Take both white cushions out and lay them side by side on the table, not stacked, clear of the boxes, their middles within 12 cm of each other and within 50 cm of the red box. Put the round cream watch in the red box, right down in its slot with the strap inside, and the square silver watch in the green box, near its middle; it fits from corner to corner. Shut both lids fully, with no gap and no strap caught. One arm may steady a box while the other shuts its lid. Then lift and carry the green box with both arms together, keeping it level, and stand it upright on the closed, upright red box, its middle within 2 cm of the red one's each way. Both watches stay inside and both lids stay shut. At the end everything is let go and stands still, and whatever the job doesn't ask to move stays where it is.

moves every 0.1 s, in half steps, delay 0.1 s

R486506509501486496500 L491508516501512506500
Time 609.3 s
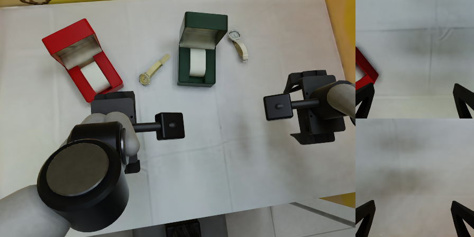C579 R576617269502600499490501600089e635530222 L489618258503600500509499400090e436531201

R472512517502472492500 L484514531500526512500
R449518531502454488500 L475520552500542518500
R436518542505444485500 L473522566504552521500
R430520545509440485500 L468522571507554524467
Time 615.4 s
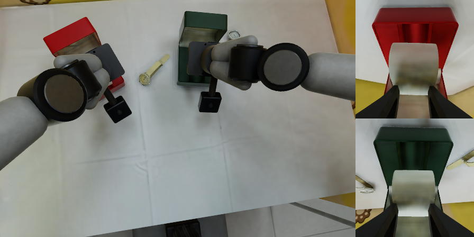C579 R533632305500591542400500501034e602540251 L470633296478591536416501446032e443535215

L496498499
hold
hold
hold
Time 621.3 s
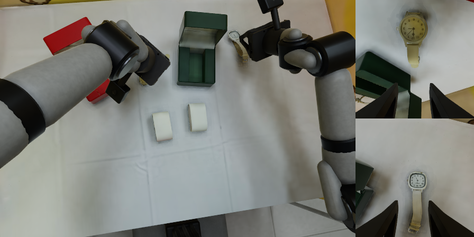C579 R563639324476583551591500542035e599601224 L504640304528591531425501566035e462540235

L502498500
hold
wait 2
R502526509500498500500 L509526506500498500500
R505552515500494500500 L514552511500494500500
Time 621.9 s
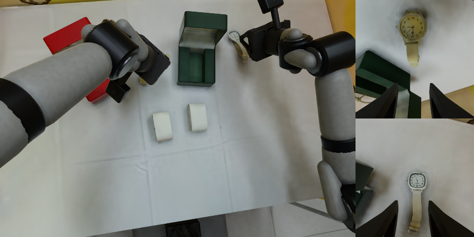C579 R564640325476583551591500542035e599601224 L505640305528591531425500566035e463541235

R503564505498494500500 L515560507
R497554495 L511556498
R489544494 L502542502
R489544492 L502536502
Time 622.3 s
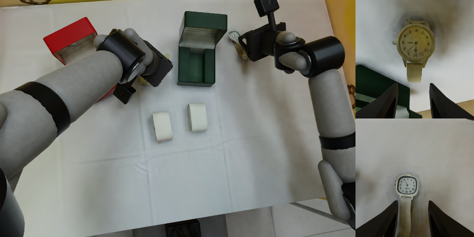C579 R566648328476582552591499542035e600600225 L506650306527591532424500565035e466548237

R488532489 L504524499
R487522485496496501500 L505510497
R489520485494496501474 L502502500500500500474
R489522484494496501474 L500502502500498500474
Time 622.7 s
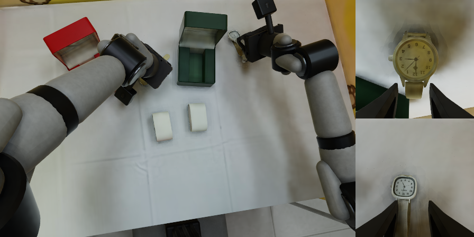C579 R566650329476581553590499543029e599601225 L507653306527591532424500565030e467550238

R491518486496498499487 L500502502500498500486
R493516486
R493518486
R491518486
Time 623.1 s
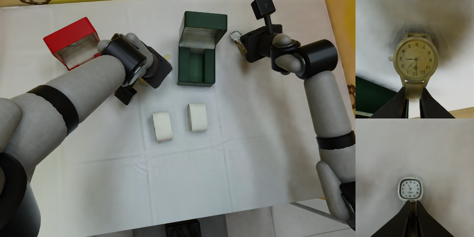C579 R566651329475581553590499543007e599601225 L507653306527591532423500564013e467551238

R493516486
R493516486
R493494486 L500482498
R493474486 L500462498500498500500
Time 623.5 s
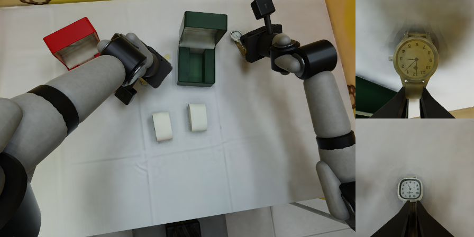C579 R566651329476582553590499543007e599601224 L507653306527591532423501564013e467550237

R488456459498496502500 L483448495500476502500
R483440440502492502500 L456446495501456504500
R484450417501478504500 L433458480499446504500
R490464406499466504500 L422464474502442502500
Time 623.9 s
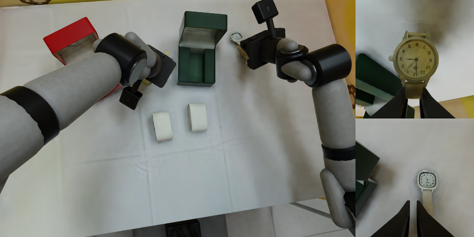C579 R562643321473582551588501547007e601602221 L507646305523591535415501552013e462545235

R474462417497460504500 L418468471502440502500
R454454432499460504500 L420468472500440502500
R425454465501462504500 L421468476500440502500
R402460489501464504500e507460556 L420468480502440502500
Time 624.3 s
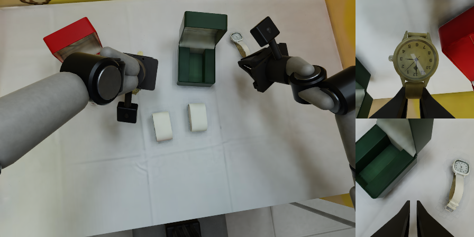C579 R557636305459581541574504567007e615598213 L494640300506591541401501513013e452539226

R393476513502480502500 L418474482500440502500
R395488526504496501500 L418478484500442502500
R421510527 L416490491500442502500
R458530524 L419500498500440502500
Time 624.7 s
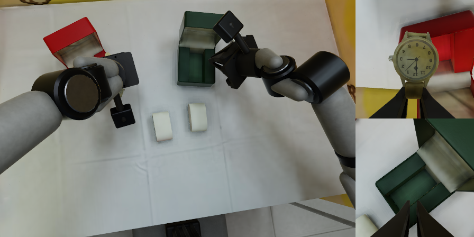C579 R535634304451581533563506578007e609595224 L478635297486591540406500466013e446535218

R493522523 L444522503500458500500
R498500512 L471542502498478500500
R489484506 L487532502498490500500
R491484506 L504510501
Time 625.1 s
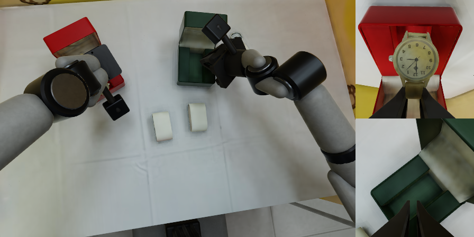C579 R533640306452581533564506577007e606596225 L467639297476591535418500443013e445538218

R491486506 L502498500
R491486506 L500494502
R493488505 L500494502
R498494502 L500494502
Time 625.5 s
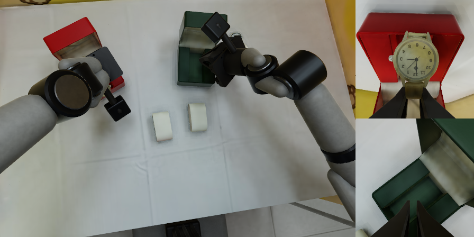C579 R533638306452581534564506577007e605596225 L468640297476591534418500443013e445539218

L500494502
L498496502
hold
hold
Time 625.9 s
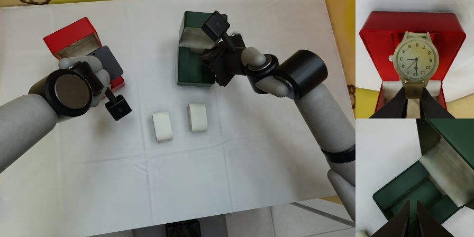C579 R532638307451580534563505577007e605596225 L468640297476591534418500443013e445539218

hold
R526498501500508500500 L491510515502502502500
R551498500500514498500 L482518529504506503500
R588502520499526496529 L486528528504506503500
R608510532495532495529 L502542509
R604498549497534495516 L513546498
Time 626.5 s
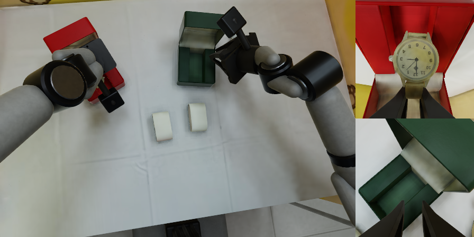C579 R543636310457580541572503570027e607598223 L464642302474589537418499443013e446541220

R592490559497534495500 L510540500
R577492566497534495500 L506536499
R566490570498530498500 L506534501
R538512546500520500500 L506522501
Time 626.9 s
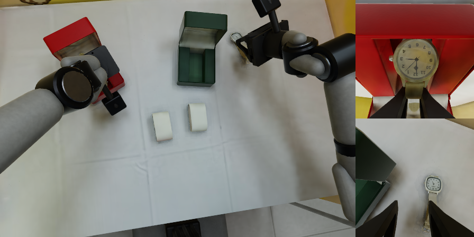C579 R560635322470582548586501551035e605598224 L465649302475590536417499444013e448546222

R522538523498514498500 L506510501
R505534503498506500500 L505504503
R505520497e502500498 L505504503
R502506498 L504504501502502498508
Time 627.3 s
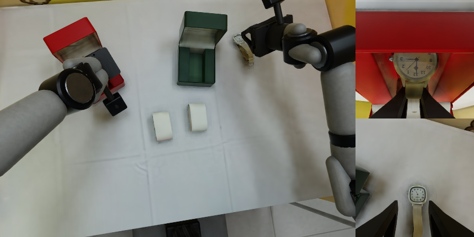C579 R564638327475582551590500544035e602598226 L465650302475590536417500444013e448547222

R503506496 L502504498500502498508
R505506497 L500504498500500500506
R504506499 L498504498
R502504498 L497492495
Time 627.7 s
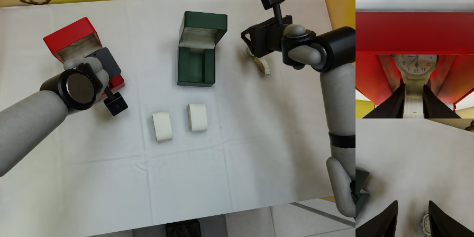C579 R564639327475582551590500544035e602598226 L466651303476590537417501445020e448547223

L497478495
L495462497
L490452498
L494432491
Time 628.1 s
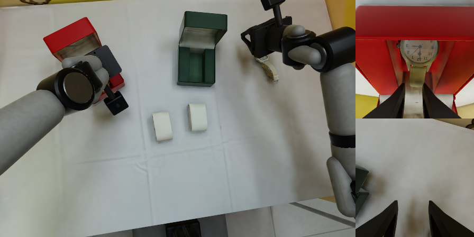C579 R565639327475582551590500544035e602598226 L466646303477589538416502445020e447544221

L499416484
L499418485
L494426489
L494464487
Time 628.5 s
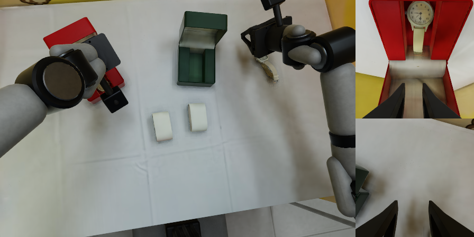C579 R565639327475582551590500544035e602598226 L468631301477589539416502445020e445535217

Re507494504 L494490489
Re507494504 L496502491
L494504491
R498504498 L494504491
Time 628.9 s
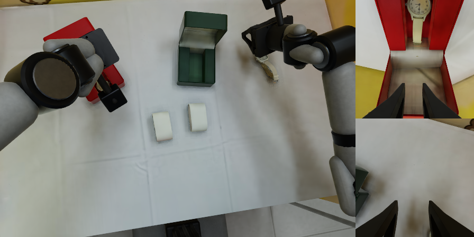C579 R565639327475582551590500544035e603598227 L467627301476589539416502445020e444532216

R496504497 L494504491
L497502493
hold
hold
